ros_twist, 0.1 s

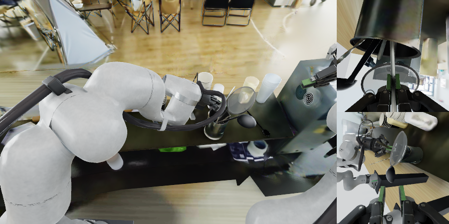R 545 -537 361, -4 88 -48, 28 -45 -85, 28. L 555 -236 207, 12 -83 -54, 95 26 -19, 9. Camera -5 -6 868, 61 4 -79, 4 -100 -2

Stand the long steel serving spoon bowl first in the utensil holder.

right_twist: {linear: {x: 0.000, y: 0.000, z: 0.000}, angular: {x: 0.00, y: 0.00, z: 0.00}}
right_gripper: {position: 0.028}
left_twist: {linear: {x: -0.002, y: 0.004, z: 0.002}, angular: {x: 0.00, y: 0.00, z: 0.00}}
left_gripper: {position: 0.000}
